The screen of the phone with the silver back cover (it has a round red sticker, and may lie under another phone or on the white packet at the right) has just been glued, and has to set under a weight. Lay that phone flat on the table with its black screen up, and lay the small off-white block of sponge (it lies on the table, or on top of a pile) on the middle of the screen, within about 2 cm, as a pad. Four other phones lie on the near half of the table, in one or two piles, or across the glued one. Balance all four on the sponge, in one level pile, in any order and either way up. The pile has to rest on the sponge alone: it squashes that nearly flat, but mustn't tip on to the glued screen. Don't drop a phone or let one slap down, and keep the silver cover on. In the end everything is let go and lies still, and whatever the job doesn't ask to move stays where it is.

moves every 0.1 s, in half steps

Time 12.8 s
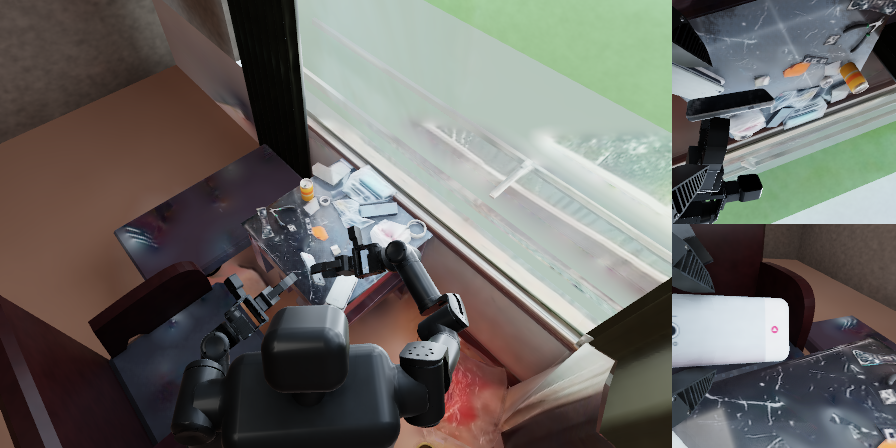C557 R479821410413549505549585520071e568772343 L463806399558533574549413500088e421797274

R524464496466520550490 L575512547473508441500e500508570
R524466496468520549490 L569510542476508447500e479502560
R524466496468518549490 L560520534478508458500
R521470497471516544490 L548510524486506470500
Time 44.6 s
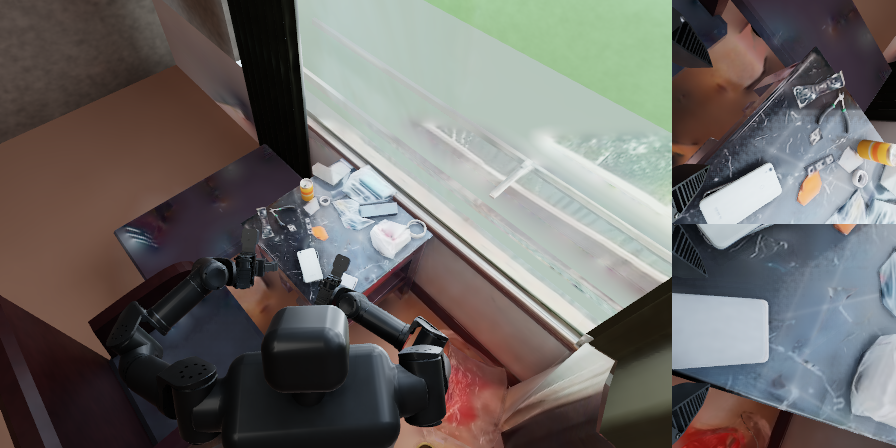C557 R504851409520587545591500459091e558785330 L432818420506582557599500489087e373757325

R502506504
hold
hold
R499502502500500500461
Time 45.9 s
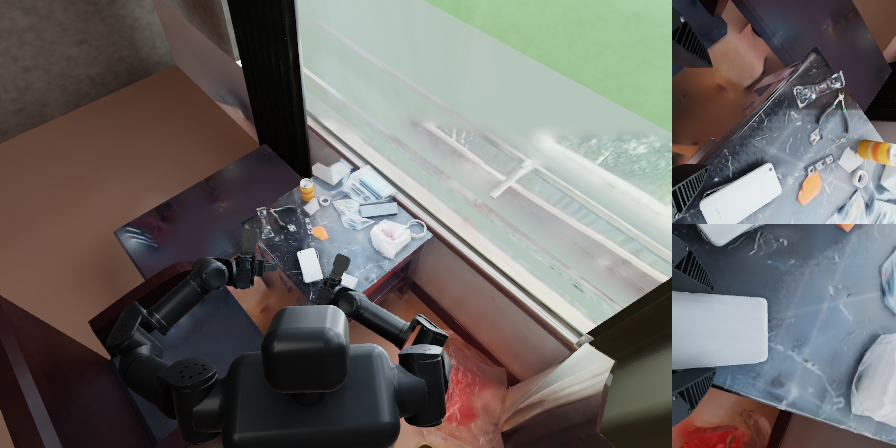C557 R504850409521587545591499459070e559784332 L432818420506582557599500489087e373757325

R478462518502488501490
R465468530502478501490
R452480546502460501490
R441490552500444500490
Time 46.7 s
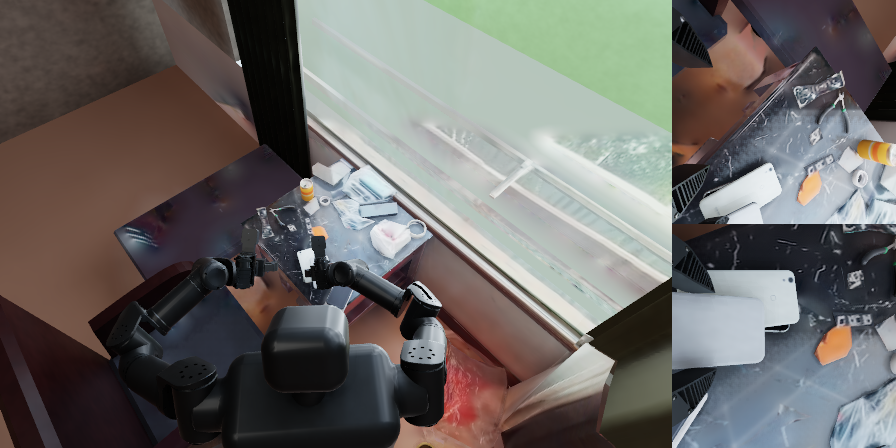C557 R484845425492587549599501515070e554772348 L432818420506582557599500489087e373757325

R477498528500478497490
R488498518500488497490
R492500509500492500490
R496498507
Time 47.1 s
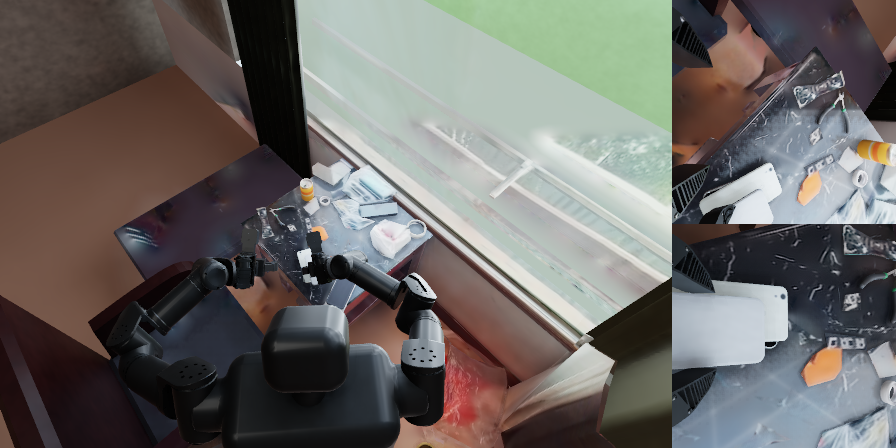C557 R480845429486587547596500527070e551767352 L432818420506582557599500489087e373757325

R499498504
hold
hold
hold
R489500507
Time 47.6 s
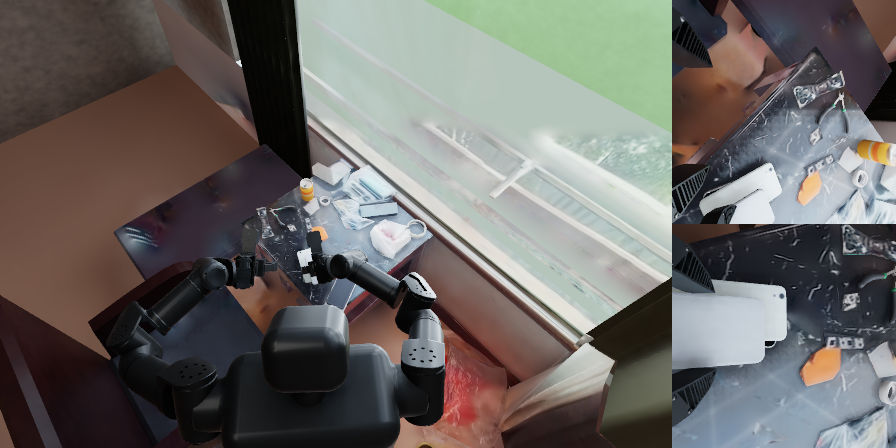C557 R480845429486587548596500527070e551767353 L432818420506582557599500489087e373757325

R480500515
R470502524
R468504533
R476514526
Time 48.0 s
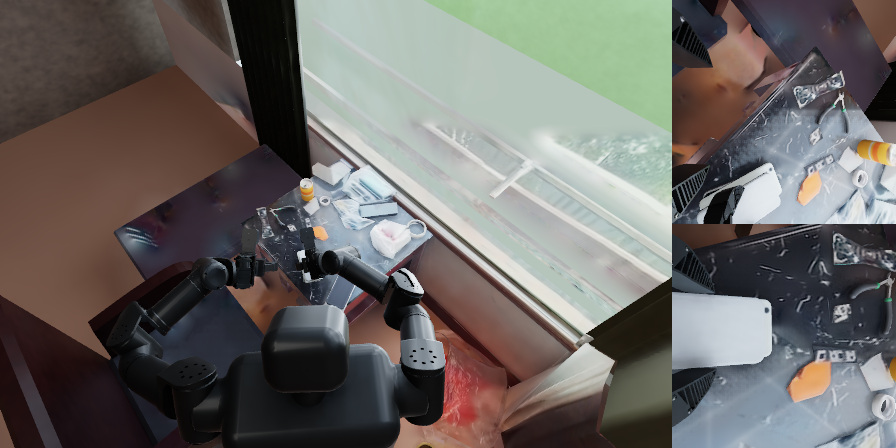C557 R473846434486587547596501528070e542765355 L432818420506582557599500489087e373757325

R488520518
R499522507
R500514503
R502510501
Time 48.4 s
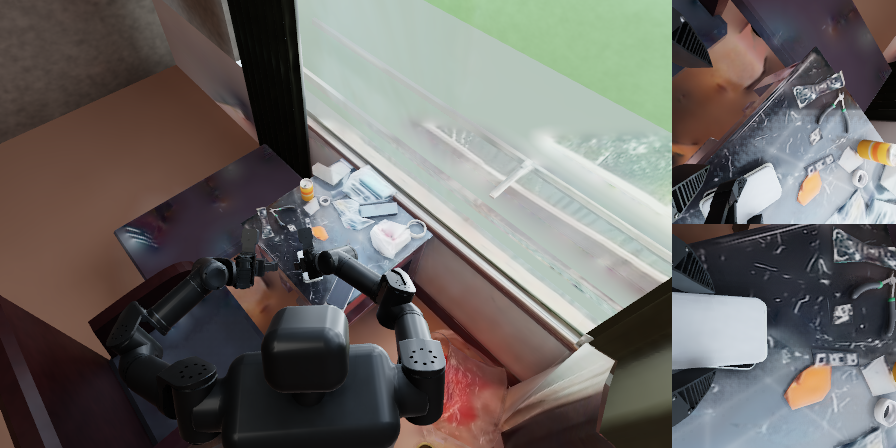C557 R472849436486587547596500528070e537764355 L432818420506582557599500489087e373757325

R500510500
R500506500
R501504498
hold
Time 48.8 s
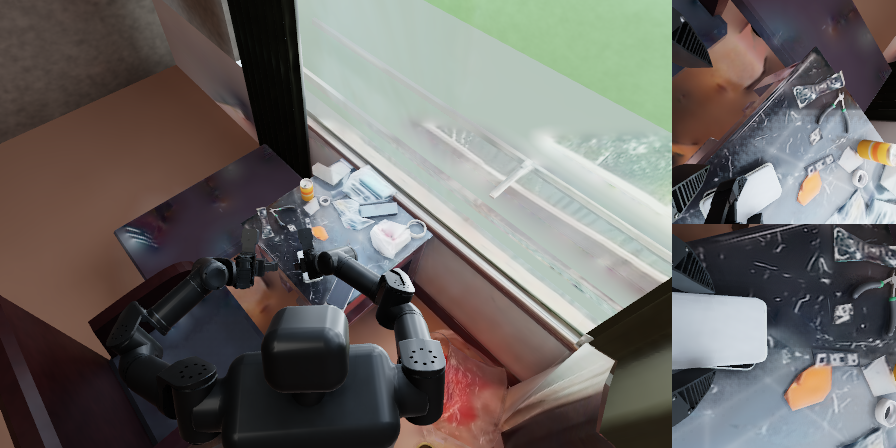C557 R472850436486587548596500527070e537764355 L432818420506582557599500489087e373757325

hold
R501502498500500500517
R501502498500500500517
R501500498500500500515
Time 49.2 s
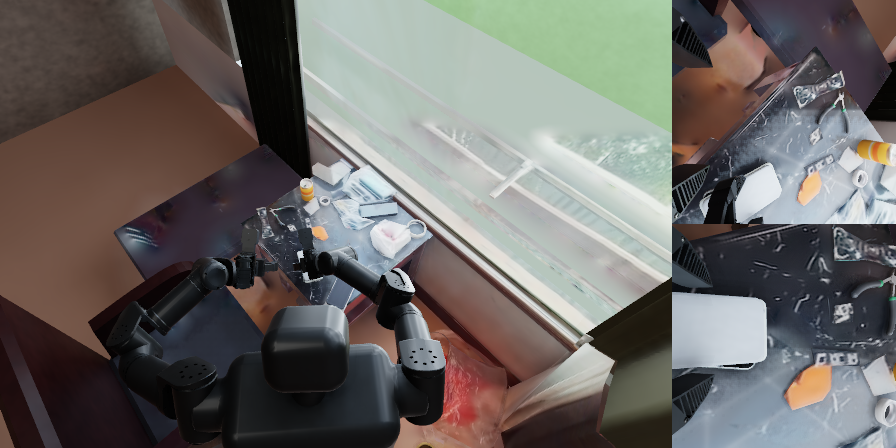C557 R472850436486587548596500527079e537764355 L432818420506582557599500489087e373757325

R500500497500500500507
R504484493
R506468487
R520466473500508500500
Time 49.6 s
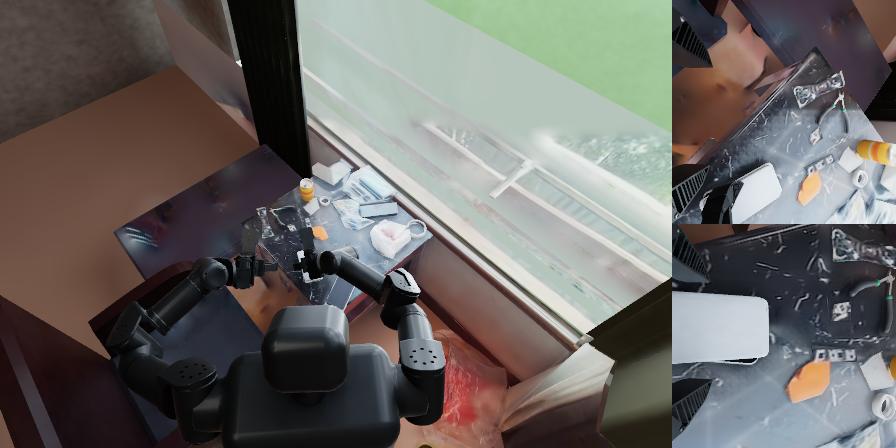C557 R474847435487587548596500527086e540765355 L432818420506582557599500489087e373757325

R532472459499518502500
R555490434497538503500
R571496421497556503500
R575508406495558503506e554560428
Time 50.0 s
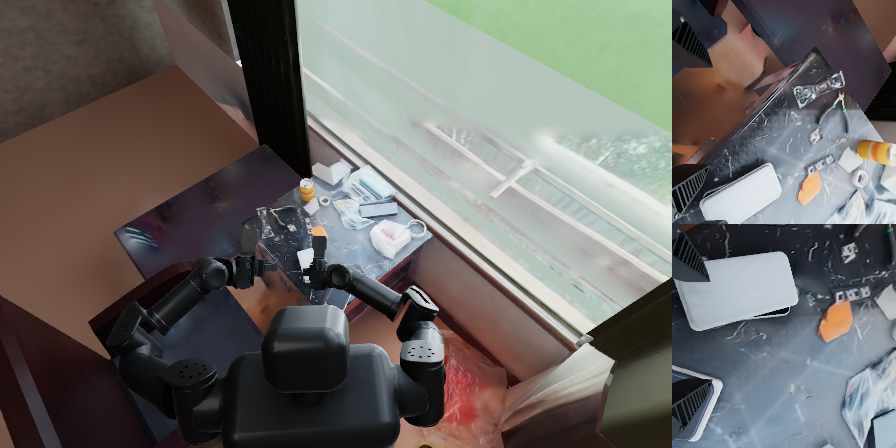C557 R488844421503587549600499494086e553775345 L432818420506582557599500489087e373757325

R574506408495556503506e549550429
R564506423496546502505
R549506437497536503500
R531502463499522502500
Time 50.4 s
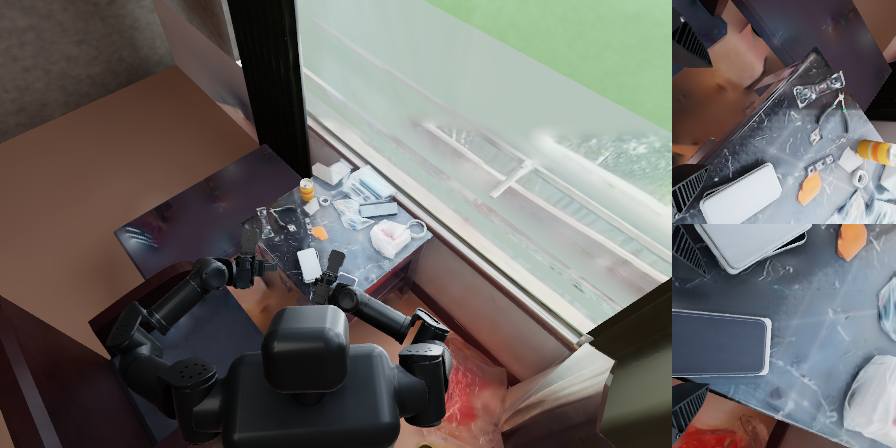C557 R500845407517588544593500464091e560783334 L432818420506582557599500489087e373757325

R518500478499512502500
R508498491499506502500
R508500494500504500500
R503498497
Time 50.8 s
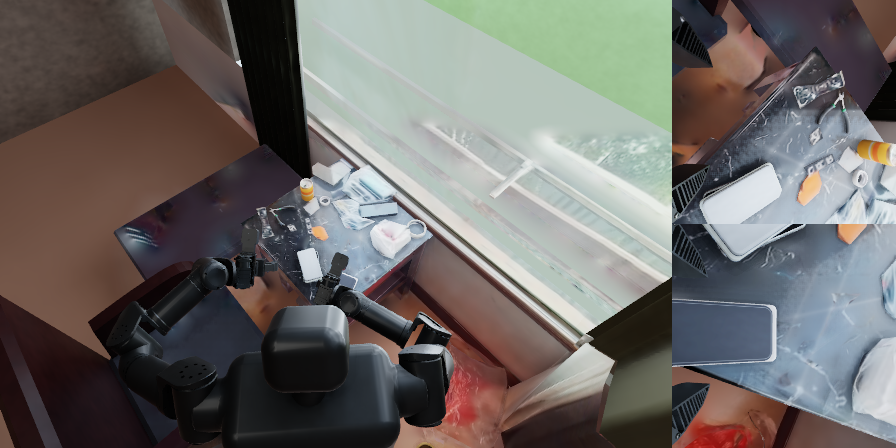C557 R502845405518589542592500460091e561784331 L432818420506582557599500489087e373757325

hold
hold
hold
R502508504
R505518509
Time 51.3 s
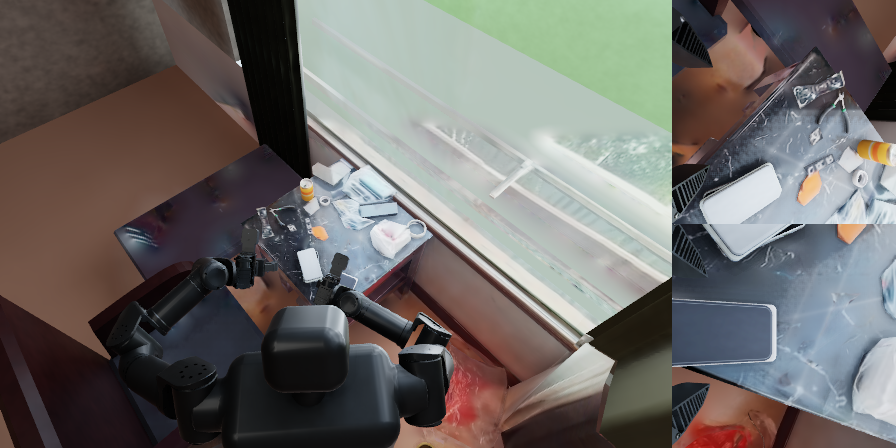C557 R502846406518589543592501460091e561784331 L432818420506582557599500489087e373757325

R509530515
R510538516498502499500
R509532515
R505524512
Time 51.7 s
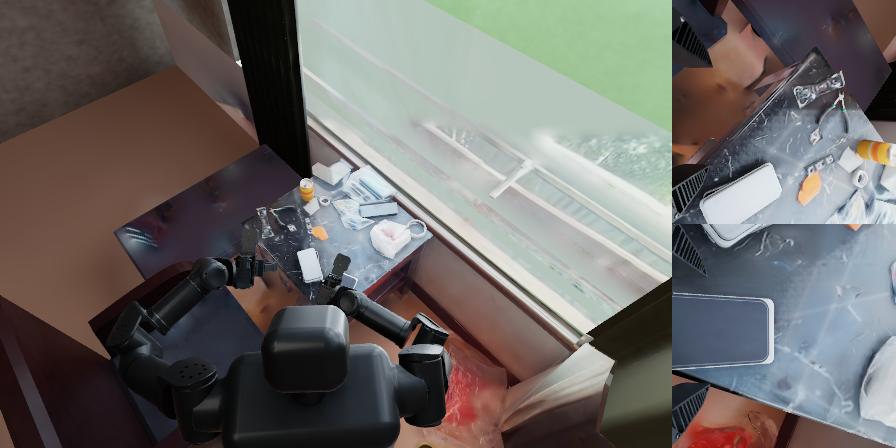C557 R503852408519589542591500459091e559784332 L432818420506582557599500489087e373757325

R504512508
R502506504
hold
hold
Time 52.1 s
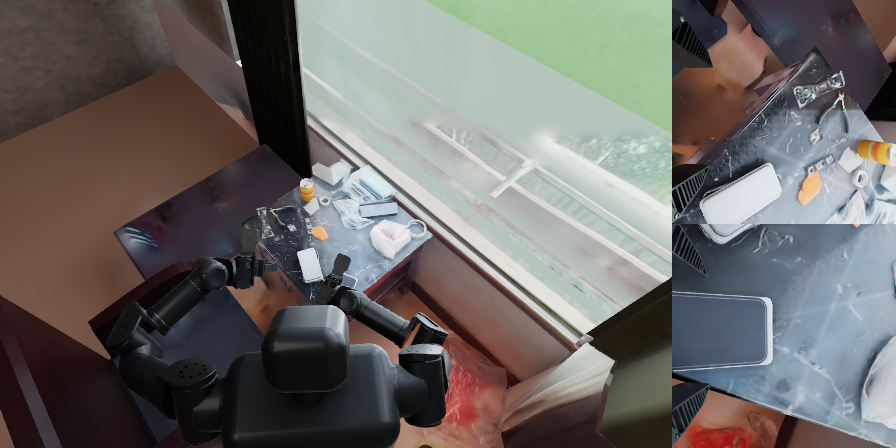C557 R504853409519589542591500459091e559784332 L432818420506582557599500489087e373757325

R500502503500500500463
R500502503500500500463
R502500501500500500467e505492509
R500500500500500500483e505492509
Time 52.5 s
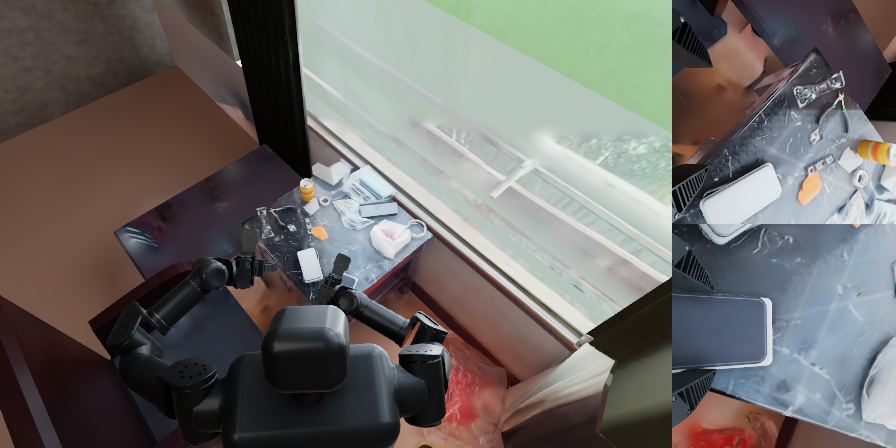C557 R504853409519589542591500459071e559783333 L432818420506582557599500489087e373757325

R502500501500500500484
R500500500500500500484
R500500500500500500484
hold
R500482500
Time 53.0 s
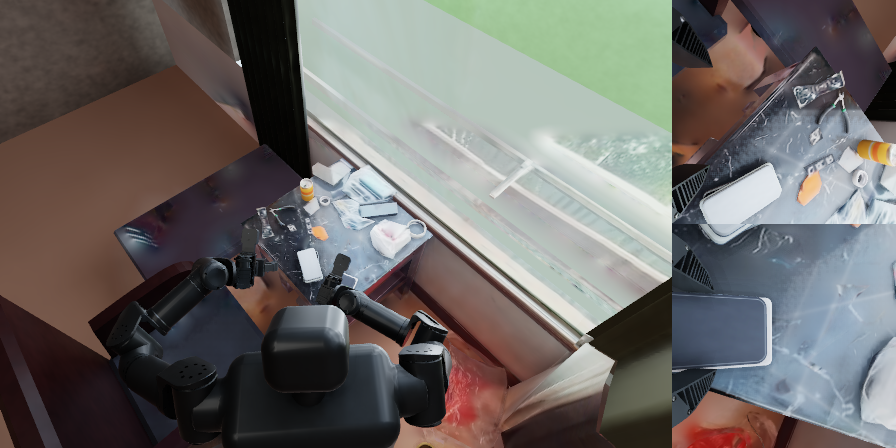C557 R504853409519589541591500459071e559783334 L432818420506582557599500489087e373757325

R500464500
R483448517502494501490
R467444530502486501490
R452458546502464501490
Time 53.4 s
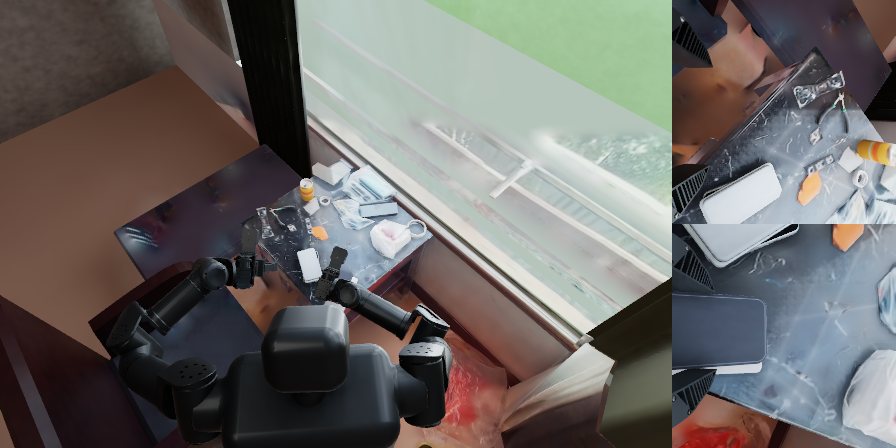C557 R499845412515589543595500467071e559780338 L432818420506582557599500489087e373757325

R441476552502444501490
R442492561501438498490
R440496567503440497490
R446496559503452497490
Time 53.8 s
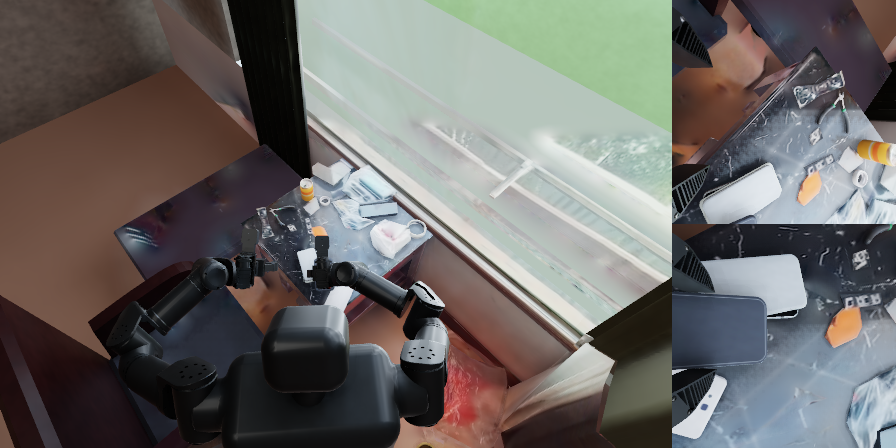C557 R487844422496589545600501506071e556771348 L432818420506582557599500489087e373757325

R458496548503462497490
R477498531500476497490
R488498521500486497490
R494498513501492498490
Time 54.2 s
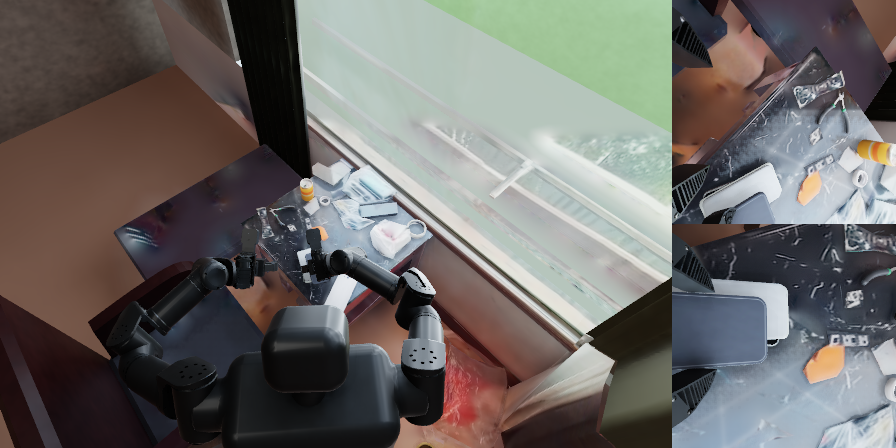C557 R480843429488589544597500526071e550765355 L432818420506582557599500489087e373757325

R495498506
hold
hold
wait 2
R492500509
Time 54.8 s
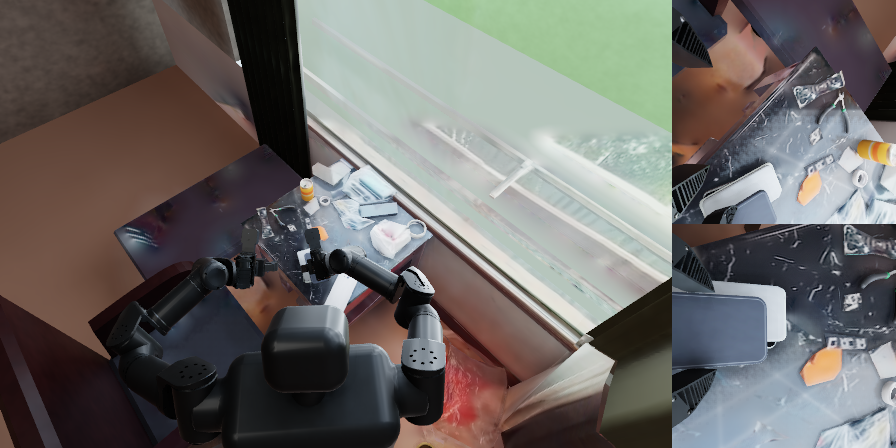C557 R479843430488589544596500527071e548764355 L432818420506582557599500489087e373757325

R483502517
R471502525
R466504532
R476514526
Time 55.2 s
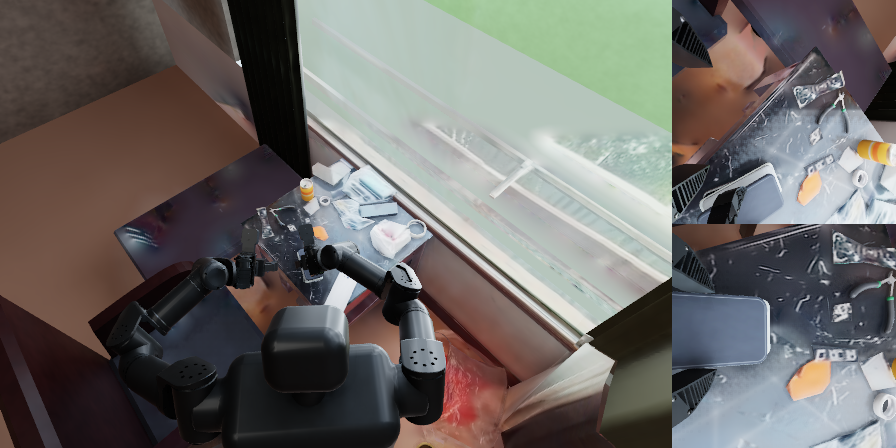C557 R473844434487589544596500528071e540762357 L432818420506582557599500489087e373757325

R488522518
R501522508
R500514503
R502510501
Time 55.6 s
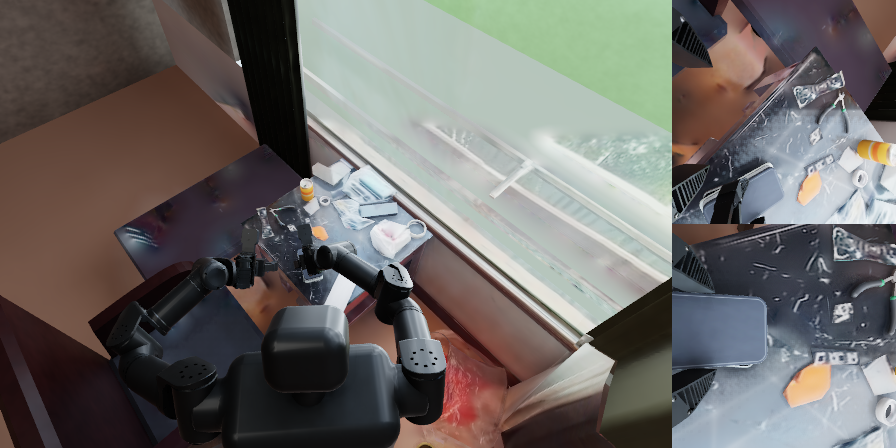C557 R472847436488589544596500527071e536761357 L432818420506582557599500489087e373757325

R500510500
R500506500
R501504498
hold
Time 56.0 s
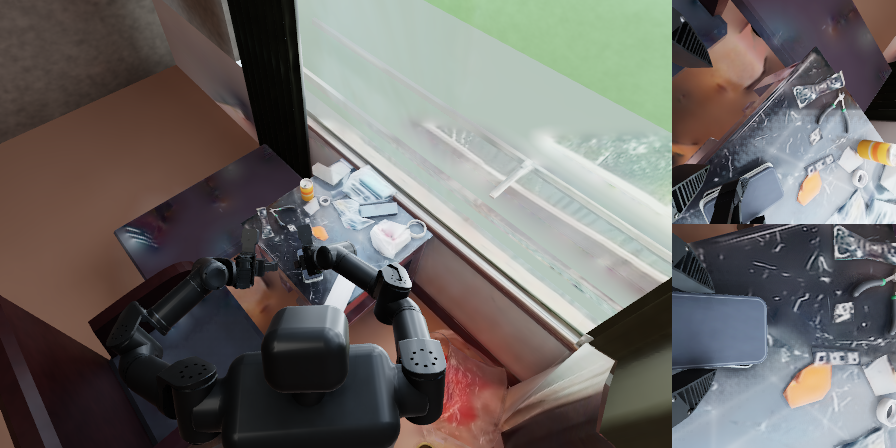C557 R472848436488589544596500527071e535761357 L432818420506582557599500489087e373757325

hold
R500502497499498502517
R500502497499498502517
R501500498500500500515
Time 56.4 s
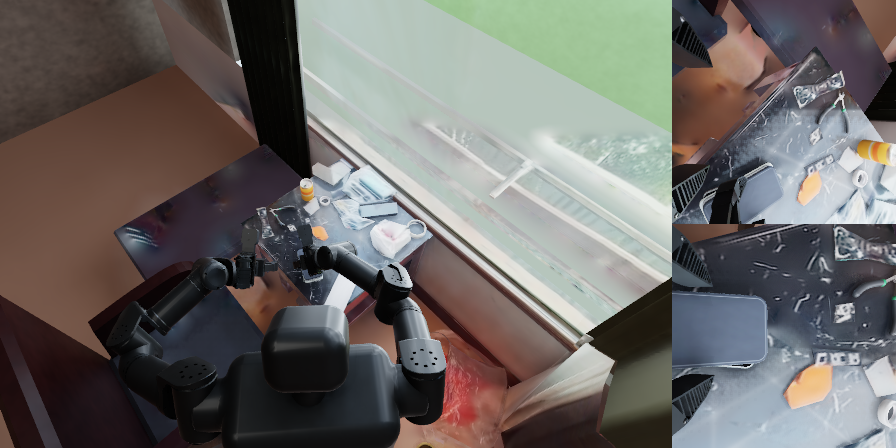C557 R473848436487589544596500528080e535761357 L432818420506582557599500489087e373757325

R498500499500500500507
R501486493
R503474490
R515468479500504500500
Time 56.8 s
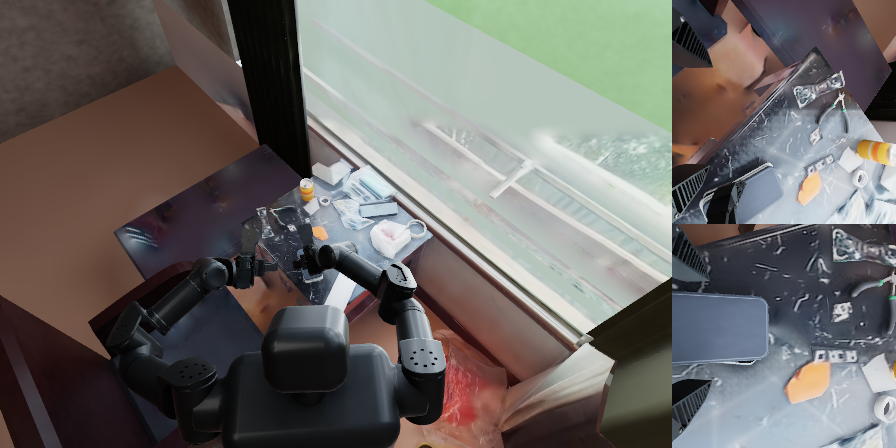C557 R473846435488589544596500527087e538761357 L432818420506582557599500489087e373757325

R525468466500510500500
R542482449500530503500
R548492441500546503500
R558506423497552503505e553558442
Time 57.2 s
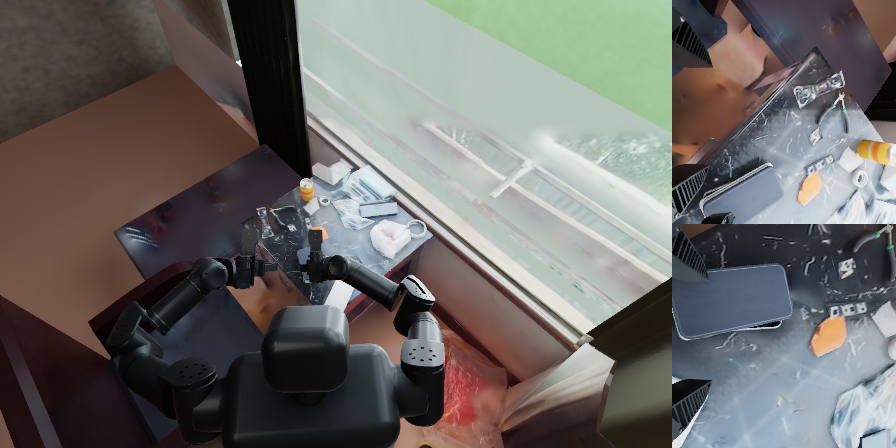C557 R484841425501589547600499501087e551770350 L432818420506582557599500489087e373757325

R562506422499556504505e548554439
R561512426499548502505
R552516431499538502500
R546518445500528503500
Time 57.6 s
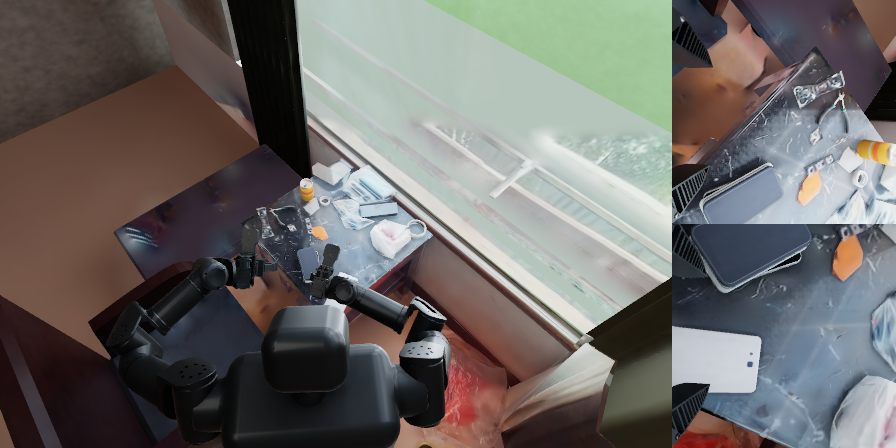C557 R495843413514589544596499471092e558778340 L432818420506582557599500489087e373757325

R541522451499522502500
R528516466500514500500
R516510477500508500500
R509504489
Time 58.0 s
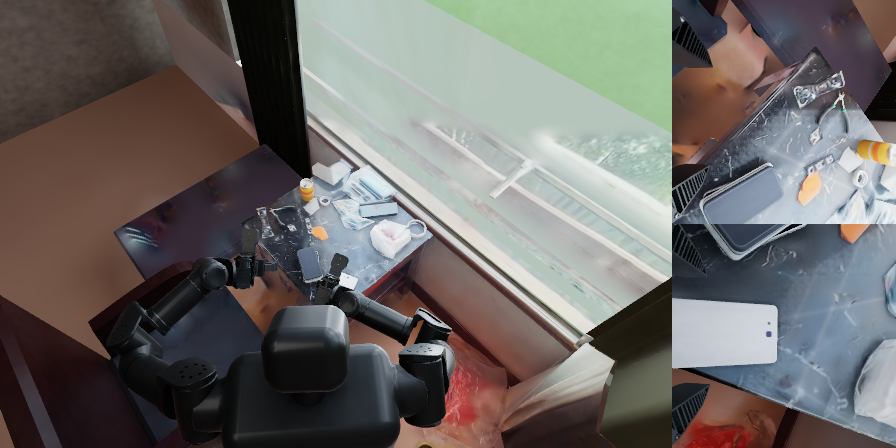C557 R502846406518589543592500460092e561782334 L432818420506582557599500489087e373757325

R503502497
hold
hold
R503510505
R505520509
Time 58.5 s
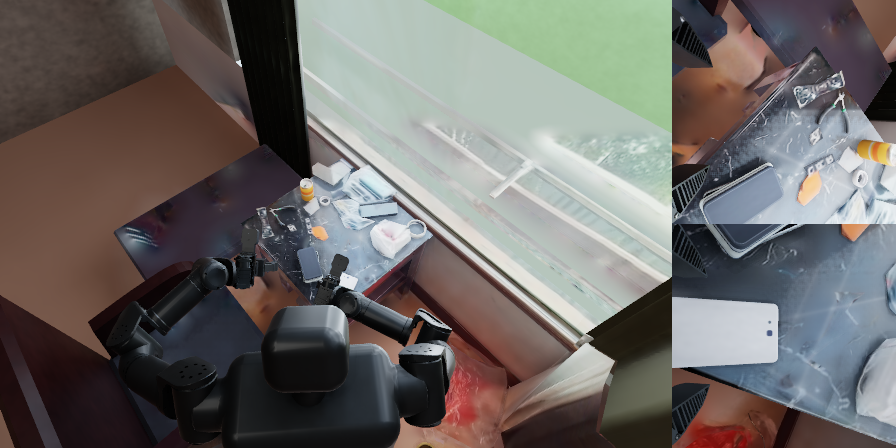C557 R502848406518589542592500460092e561782333 L432818420506582557599500489087e373757325

R509532515500502500500
R509540518
R510536516
R510528513
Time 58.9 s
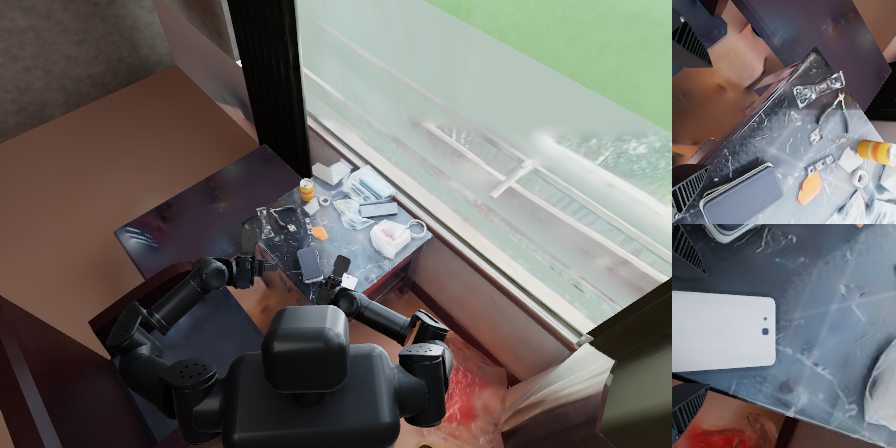C557 R504855409518589542591500459092e560782334 L432818420506582557599500489087e373757325

R504514508500502500500
R502506504
hold
hold
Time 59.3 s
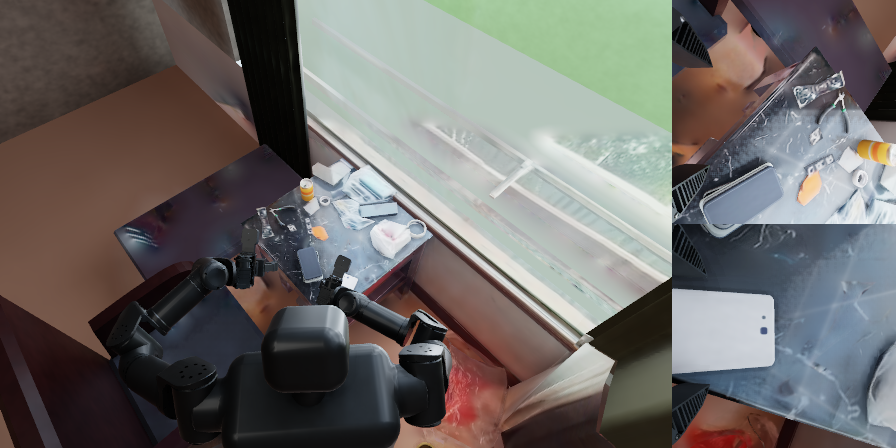C557 R504856409519589542591500459092e559783334 L432818420506582557599500489087e373757325

R500500503500500500467
R500500503500500500467
R500500503500500500471
R500500500500500500485
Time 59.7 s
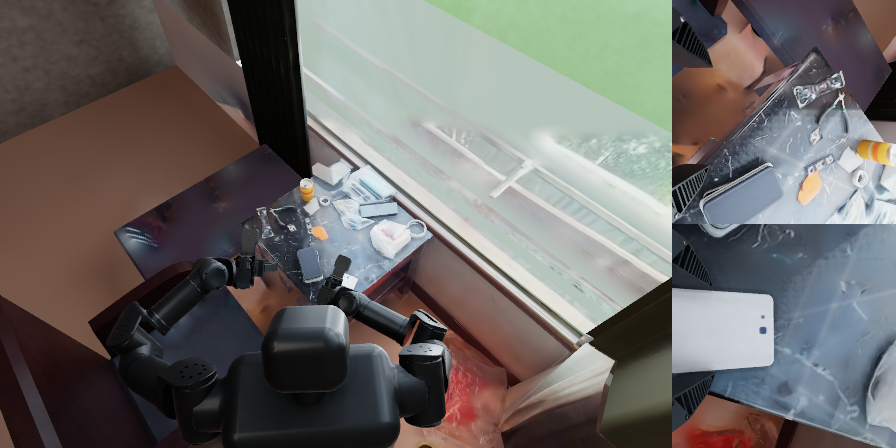C557 R504856410519589542591500458076e559782334 L432818420506582557599500489087e373757325

R500500500500500500484
R500500500500500500484
R500486500
R500470500
R494444508
R487428513
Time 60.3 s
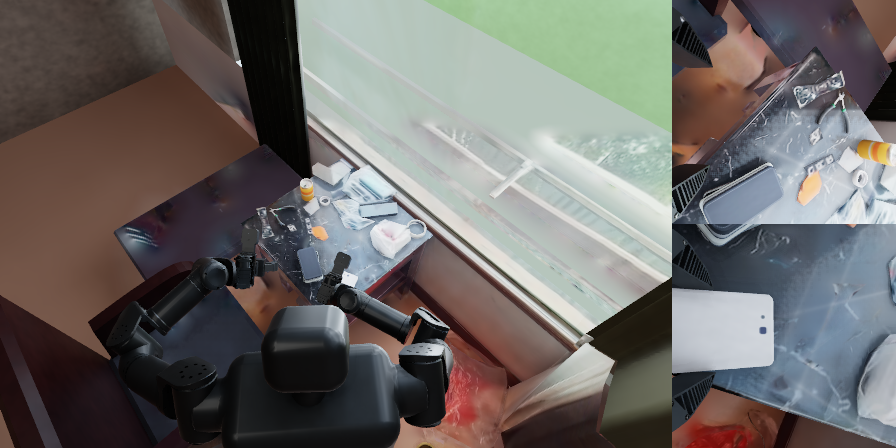C557 R504849409520589541591499458076e560781336 L432818420506582557599500489087e373757325

R470436527502482501490
R458452538502462501490
R449472552503450500490
R442488561503444500490
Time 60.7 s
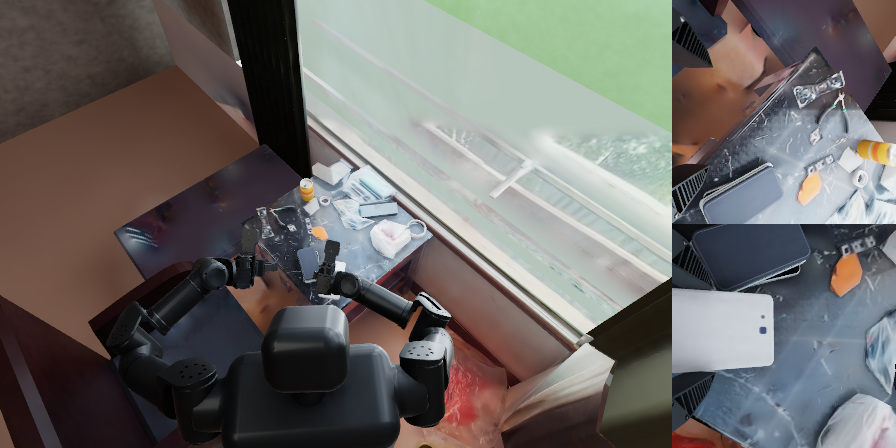C557 R495842416508589545598501481076e560776342 L432818420506582557599500489087e373757325

R443496559501446498490
R447496558501452498490
R458498548501462498490
R467496540501470496490
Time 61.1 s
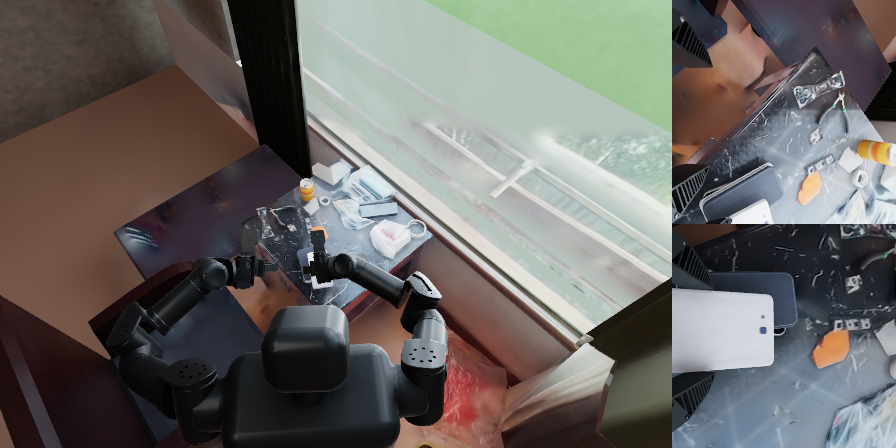C557 R482842427490589545598501519076e554766353 L432818420506582557599500489087e373757325

R483498527501482496490
R492496516501490498490
R498502509
R498500506500496500490
